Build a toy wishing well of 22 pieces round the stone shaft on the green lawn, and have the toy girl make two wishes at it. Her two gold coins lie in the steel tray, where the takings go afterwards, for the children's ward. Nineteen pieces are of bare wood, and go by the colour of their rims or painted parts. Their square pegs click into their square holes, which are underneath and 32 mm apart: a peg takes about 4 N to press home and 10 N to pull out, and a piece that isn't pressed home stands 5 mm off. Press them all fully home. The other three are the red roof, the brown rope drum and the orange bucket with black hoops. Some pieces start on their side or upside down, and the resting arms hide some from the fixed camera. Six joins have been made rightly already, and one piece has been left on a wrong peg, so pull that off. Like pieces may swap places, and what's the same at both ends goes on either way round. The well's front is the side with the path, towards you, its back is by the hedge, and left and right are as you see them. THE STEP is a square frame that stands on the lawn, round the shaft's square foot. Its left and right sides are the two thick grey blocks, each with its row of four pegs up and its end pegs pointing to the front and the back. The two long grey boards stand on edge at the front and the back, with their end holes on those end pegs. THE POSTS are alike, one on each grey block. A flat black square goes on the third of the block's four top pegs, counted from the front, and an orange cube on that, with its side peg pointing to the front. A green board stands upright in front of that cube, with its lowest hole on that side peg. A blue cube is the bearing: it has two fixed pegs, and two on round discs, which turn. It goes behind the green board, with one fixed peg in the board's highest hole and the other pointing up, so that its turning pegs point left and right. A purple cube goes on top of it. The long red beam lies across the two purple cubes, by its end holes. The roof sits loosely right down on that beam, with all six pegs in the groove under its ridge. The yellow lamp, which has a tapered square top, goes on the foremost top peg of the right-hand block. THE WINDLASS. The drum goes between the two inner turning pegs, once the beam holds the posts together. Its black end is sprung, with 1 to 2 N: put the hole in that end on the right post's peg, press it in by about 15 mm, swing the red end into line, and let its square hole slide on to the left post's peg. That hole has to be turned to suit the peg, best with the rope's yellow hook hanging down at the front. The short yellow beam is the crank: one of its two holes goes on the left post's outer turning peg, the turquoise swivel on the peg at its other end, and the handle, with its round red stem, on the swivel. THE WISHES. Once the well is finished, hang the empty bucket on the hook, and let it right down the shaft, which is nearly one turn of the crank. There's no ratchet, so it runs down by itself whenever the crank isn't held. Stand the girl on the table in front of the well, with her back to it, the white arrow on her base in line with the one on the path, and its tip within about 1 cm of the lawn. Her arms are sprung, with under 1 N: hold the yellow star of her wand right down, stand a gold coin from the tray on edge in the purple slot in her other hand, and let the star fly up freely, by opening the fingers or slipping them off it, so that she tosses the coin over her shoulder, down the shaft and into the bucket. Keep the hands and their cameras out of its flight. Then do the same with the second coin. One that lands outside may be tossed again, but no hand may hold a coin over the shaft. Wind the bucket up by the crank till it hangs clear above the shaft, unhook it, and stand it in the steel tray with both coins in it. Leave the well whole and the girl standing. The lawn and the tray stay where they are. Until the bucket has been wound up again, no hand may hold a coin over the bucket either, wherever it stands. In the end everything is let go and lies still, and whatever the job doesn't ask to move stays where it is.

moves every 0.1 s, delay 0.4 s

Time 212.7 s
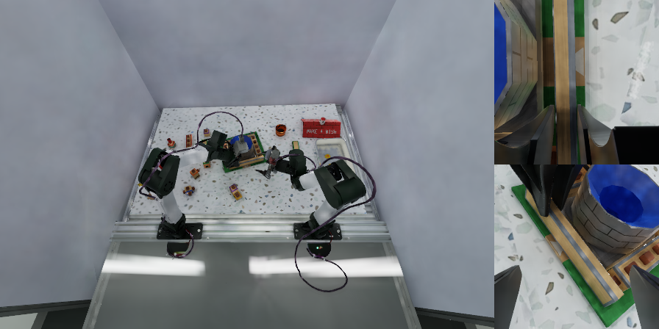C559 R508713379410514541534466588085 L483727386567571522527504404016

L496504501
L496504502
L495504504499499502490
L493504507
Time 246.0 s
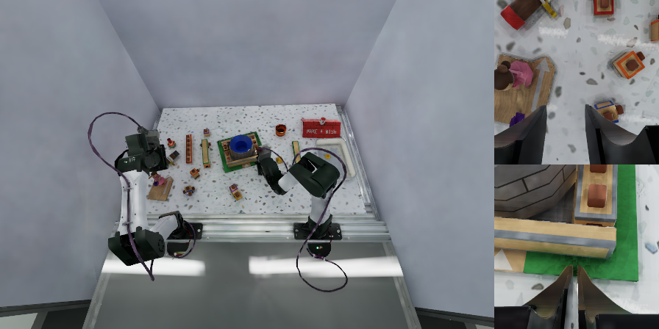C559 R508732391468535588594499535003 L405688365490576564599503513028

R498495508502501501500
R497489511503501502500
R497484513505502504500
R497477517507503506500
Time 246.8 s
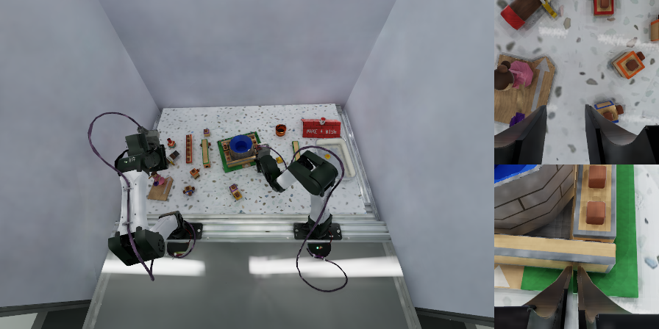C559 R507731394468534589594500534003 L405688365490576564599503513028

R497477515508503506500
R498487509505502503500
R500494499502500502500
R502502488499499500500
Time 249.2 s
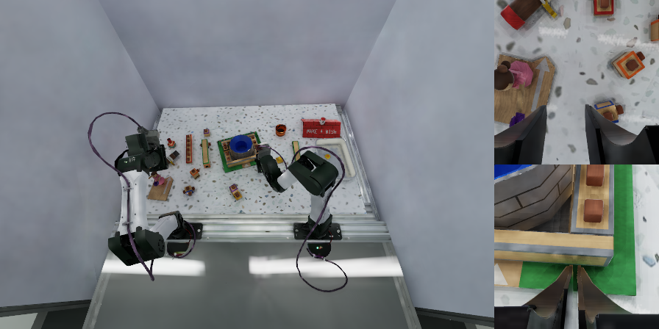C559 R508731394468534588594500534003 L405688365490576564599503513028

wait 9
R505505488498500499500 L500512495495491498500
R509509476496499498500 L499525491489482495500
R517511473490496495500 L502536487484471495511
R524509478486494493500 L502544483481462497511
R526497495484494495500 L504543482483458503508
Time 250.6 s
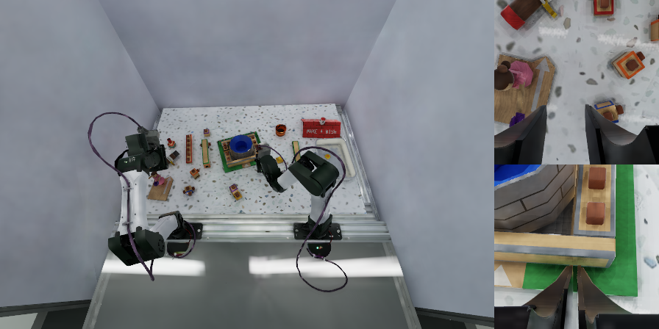C559 R507730393467533588594500535003 L406688365490576564599502513028

R528491504482494496500 L502538483487455509500
R533486505479493498500 L498530486495456516500
R534477504479492500500 L495525488500458521500
R544467496479493502500 L493517493509463525500
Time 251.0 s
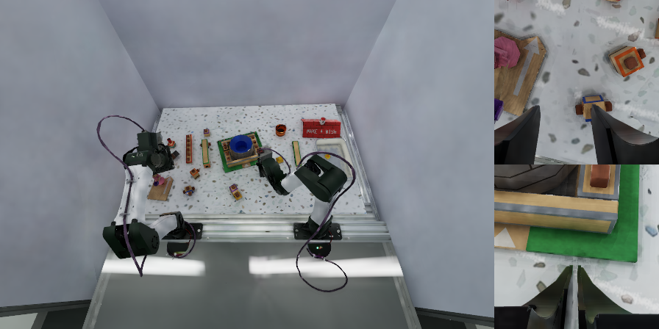C559 R511731387465541584592500538003 L409696365482584551595501531039

R550461489479494504500 L492510498515468529500
R557458479480498504500 L495501505524475530500
R560457472481501504500 L497494510531481531500
R564463462482506500500 L505487516538490529500
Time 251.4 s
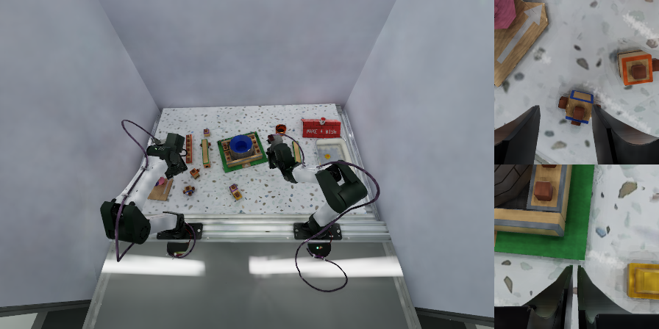C559 R523722391464552577592508538003 L415705363460585535580513559039

R567467456482511497500 L512482520542497528500
R570476450483516492500 L520482520541505523500
R573483448483519488500 L525484519538511519500
R567490448484520486500 L516492513527510515500
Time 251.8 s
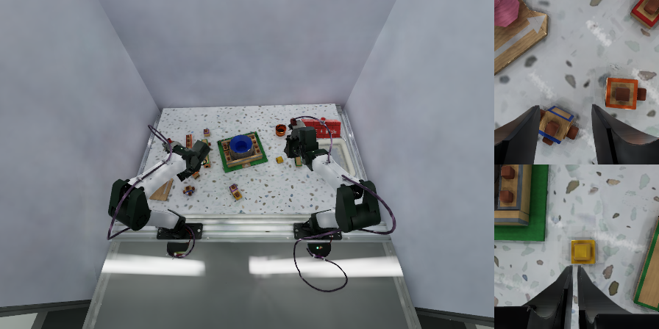C559 R543704390466558573594518530003 L421709366437566541565515575039

R562494451485519485500 L508499512518508512500
R550498457486516487500 L495502507509503511500
R541498463488513489500 L487504502504501511500
R529496475492509491500 L487500500502501510500
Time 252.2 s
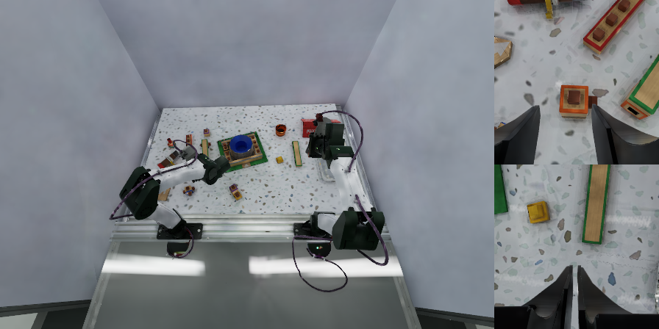C559 R564693378483567572598515509003 L431708370433539563569501573039

R521493484496506493500 L487497499501501511500
R514493492498503495500 L488495499500501510500
R510494497499502496500 L489493499501500510500
R508495499499501497500 L488493499501500510500
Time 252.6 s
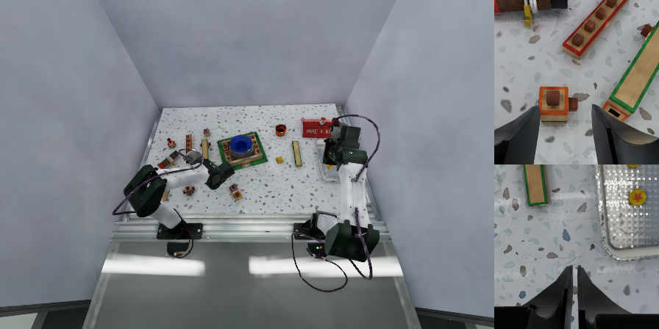C559 R578691366502575566599505491003 L434710372434531569571495570039

R507496500 L488493498501500510500
R506496501 L488493498500500510500
R506495501 L488493498500500510500
R506495501 L488493498500500510500
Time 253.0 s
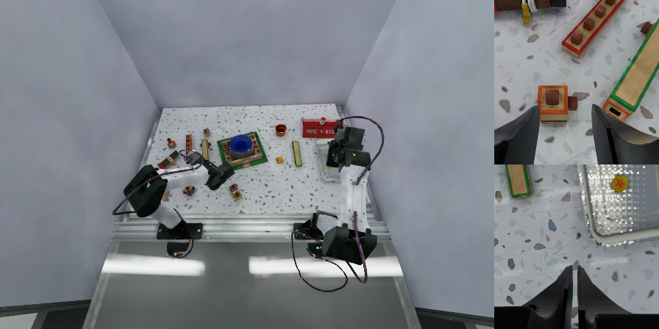C559 R581690363507576565599502487003 L434711372435531569572496569039

R506495501 L488493498500500510500
R506495502 L488493498500500510500
R506495502 L488493498501500510500
R506495502 L488494498500500509500
R506496502 L490496498499500508500
R506496502 L491497498499500507500
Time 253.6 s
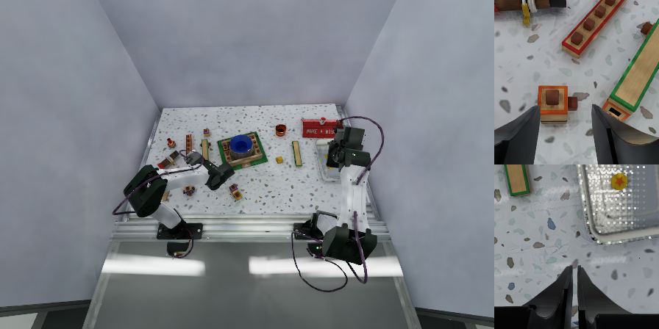C559 R581690363507576564599502487003 L434711372435531569572496569039

R506497502 L492497498499500506500
R505499501 L493498498499500505500
R505499501 L493498498499500505500
R505499501 L493498498500500505500
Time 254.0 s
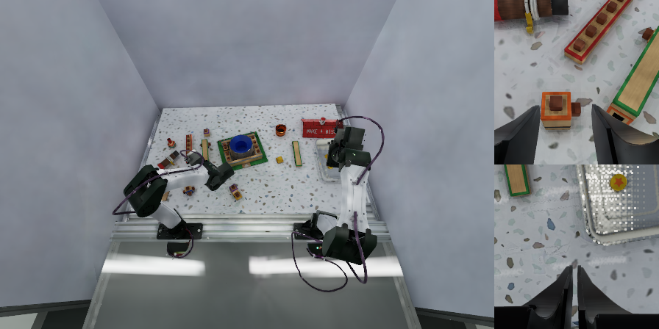C559 R581689363507576565599501487003 L433710372434528570572498569039

R505498501 L493498498500500504500
R504499501 L493498498500500504500
R504499501 L494498498500499504500
R504499501 L494497499501499503500
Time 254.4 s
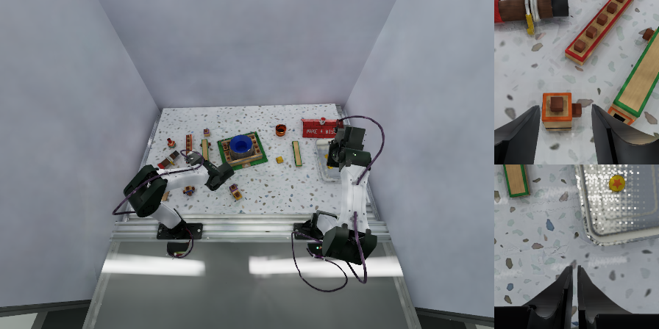C559 R582689363508576565599501487003 L433710372434527570572499569039

R504499501 L494497499501499503500
R504499501 L495497500501500503500
R504499501 L495497500501500503500
R503499502 L495497500
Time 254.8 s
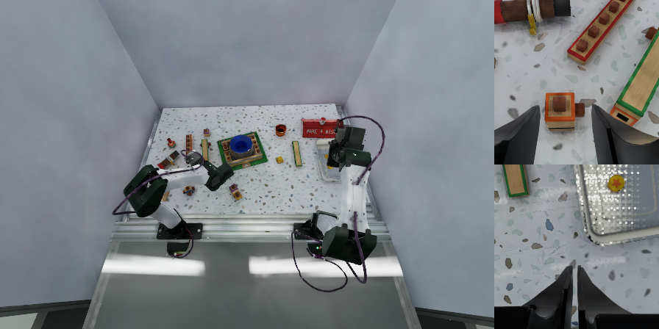C559 R582689363508576565599501487003 L432710372434527570573500569039

R502500502 L495497500
R501501501 L495496500
L495496500
L495496500
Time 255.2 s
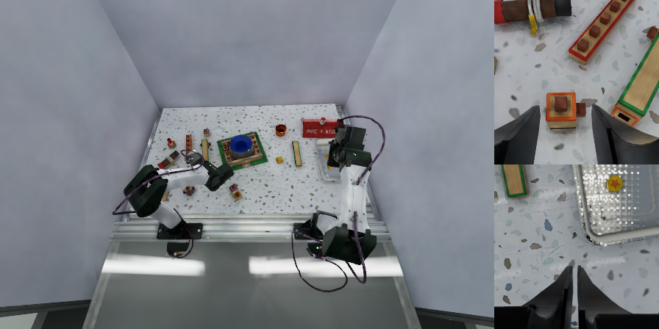C559 R582689363508576565599500487003 L432710372434527570573501569039

L495496500
L495496500
L496497500
L497497500
L498498500
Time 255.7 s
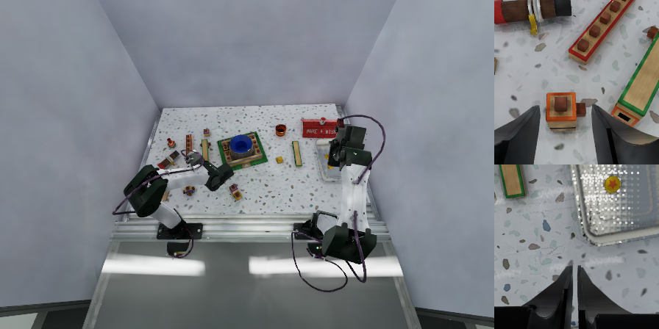C559 R583688363509576564599500487003 L432710372434527570573501569039

hold
hold
hold
hold
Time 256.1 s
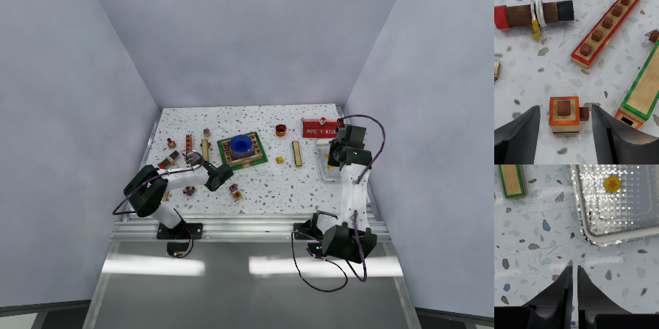C559 R583689363509576564599500487003 L431710372433525570573502569039

hold
hold
hold
hold
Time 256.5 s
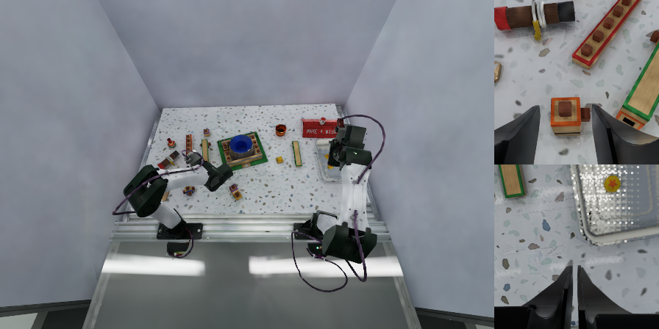C559 R583689363509576564599500487003 L431710372433525570573502569039

hold
L500503505501500499500
L499507510503500498500
L496513512503500498500
L496517513502500499500
L497517513
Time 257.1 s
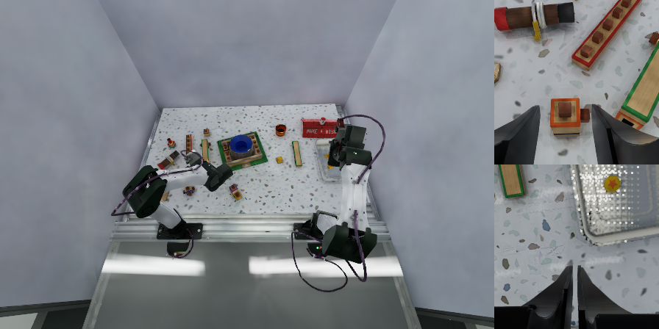C559 R583689363509576564599500487003 L431710372433525570572502569039

L499515513501500499500
L499513511
L500511509501500499500
L499512505499500500500
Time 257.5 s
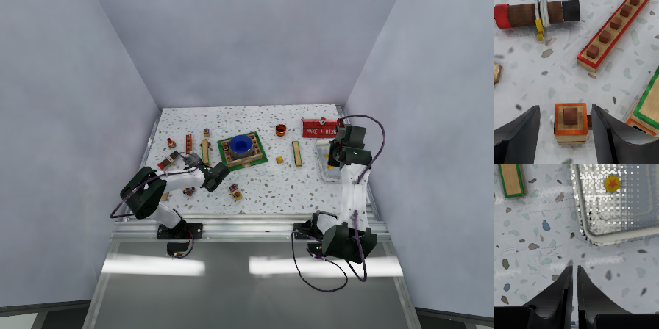C559 R583689363509576564599500487003 L427714373432524569571502570039

L499510503498500501500
L500509502
L501508501
L502508501
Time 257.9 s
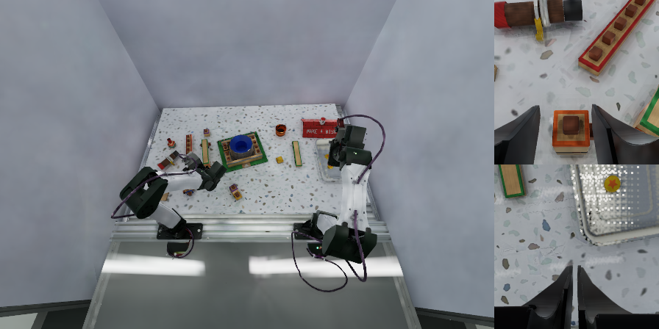C559 R583689363509576564599500487003 L425717375431524569571501571039

L502507501
L502506501
L502506500
L502506500
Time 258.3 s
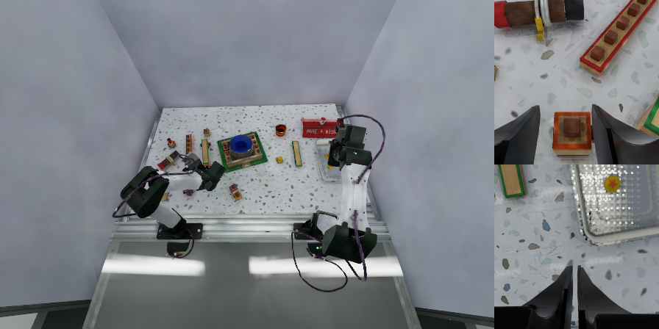C559 R583689363509576564599500487003 L425718375431523568570502571039

L502506501
L502506500
L502506500
L502506500
L502506500
L502506500
L502505501
L502503501
L502501501
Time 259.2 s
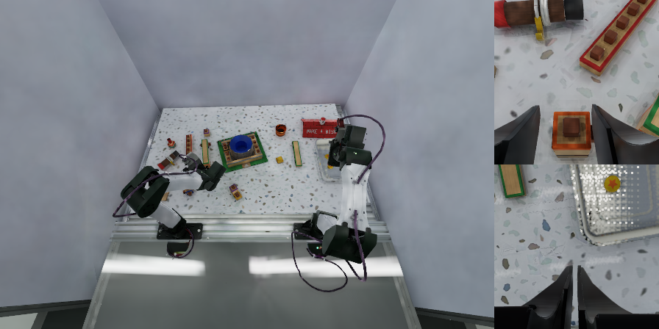C559 R583689363509576564599500487003 L425719376431523568570502571039

L502501501
L502501501
L502501501
L503501501
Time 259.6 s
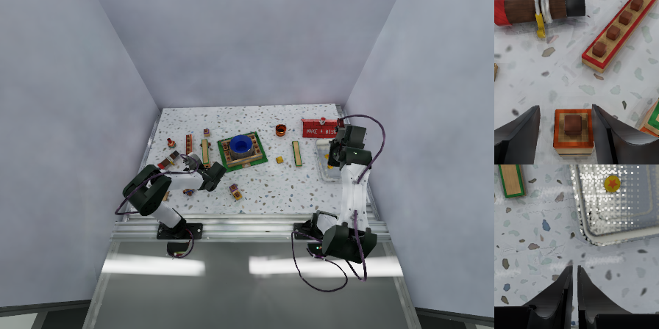C559 R583689363509576564599500487003 L425720375430524568570504571039

L502501501
L502501501
L502501501
L502501501
L502500501
L502501501
L502501501
L502501501
L502501501
L502500501
L502500501
L502501501
L502501501
L502501501
L502501501
L502501501
hold
L504500502500502496500
L507499503499503495500
L506499502499503495500
L504498500499502496500
L502499500
L500500499499501499500
hold
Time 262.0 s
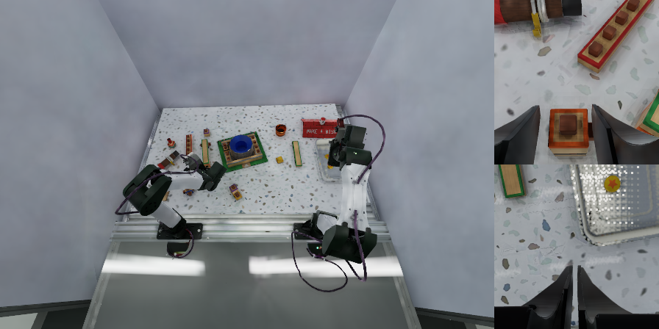C559 R583689363509576564599500487003 L425720376431524568571502571039

hold
hold
hold
L501500499498501499461
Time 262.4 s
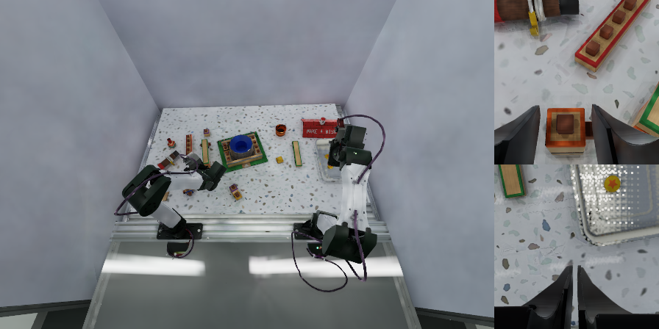C559 R583689363509576564599500487003 L426720376432525569571501570039

L501500500499501499461
L501500500499501499475
L501500500499500500487
L500500500500500499487
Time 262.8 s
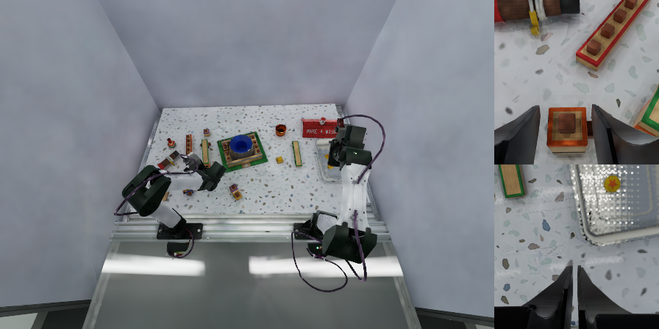C559 R583689363509576564599500487003 L426720376432525569571502570032

L500500500500500499487
hold
hold
hold
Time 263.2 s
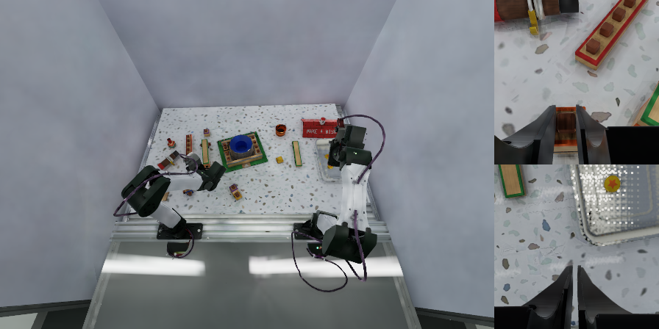C559 R583689363509576564599500487003 L426720376432526569572502570013

hold
R494501515503496502540 L500489500499500500490
R488501530506492503540 L500479501498500502490
R478499550512487505540 L500472500496500501490
R468496565517482507540 L503467502494500499490
R457491575521478508539 L507465507491500493490
R449489580523476509523 L509466510488499488490
R439494577522474511500 L513463519489499480490
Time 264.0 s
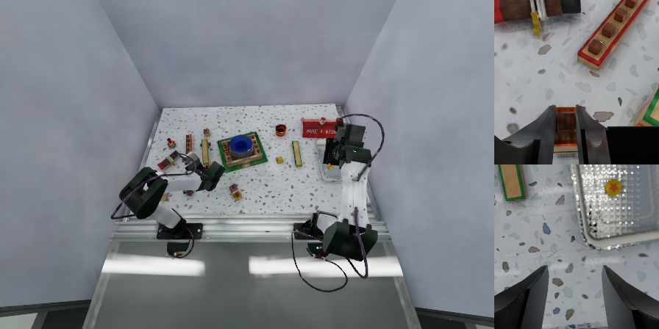C559 R582690367507576564599500489044 L425718375433526569572503569013

R433497573522473512500 L517461524490500475490
R426500564521472513500 L520459529492504473490
R421504556520471513500 L524458531493508472490
R417509544518470513500 L537459539493520473490
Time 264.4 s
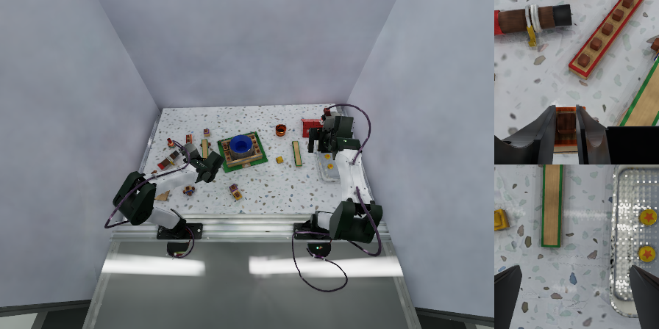C559 R572691386489567573599506509085 L428707379435536567572502569013

R415514534516470513500 L550458547494530474490
R420519521514472512500 L565462553497542479490
R425522511511474512500 L576467557501550483490
R437522502508478510500 L582475553506554489490
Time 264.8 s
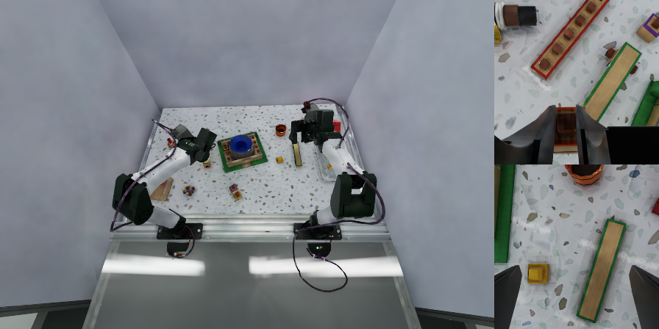C559 R552696406464554576592512536085 L432693389448555565571485569013

R446520497506481509500 L584476551510555492490
R460518492503486507500 L583478546515555496490
R469518489500489505500 L583477542519555497490
R480513489499492504500 L581480536523554498490
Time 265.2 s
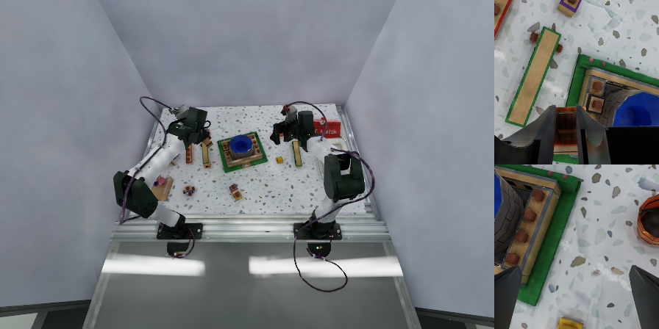C559 R530704414441544568579515560085 L446683402483566574585471545013

R487509490499495503500 L582480530526554498490
R492506491499496503500 L580481525529553498490
R493505491499496503500 L580481520532553497490
R493506490498496503500 L579481513535553497490
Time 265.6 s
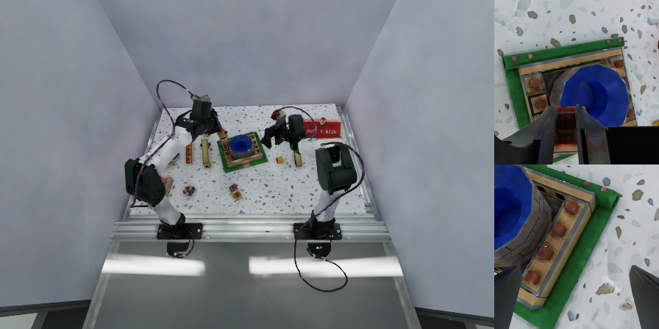C559 R519710414431540561571516569085 L466684412522563574594467499013

R493507490498496503500 L577481508537553496490
R494507490498497503500 L571483504539550494490
R494507490498497502500 L565485502539548493490
R494508490497497502500 L555490500537542492490
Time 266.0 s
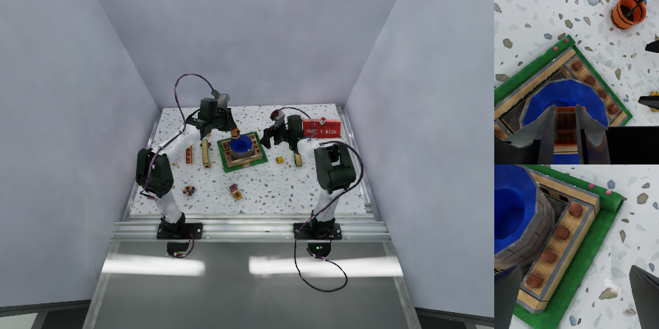C559 R518710414430539561570516570085 L483689418555553565584471453013

R494508490497497502500 L547496498534538492490
R494508490497497502500 L534507500526529493490
R494508490497497502500 L522517501520523494490
R494508490497497502500 L511522503511514495490
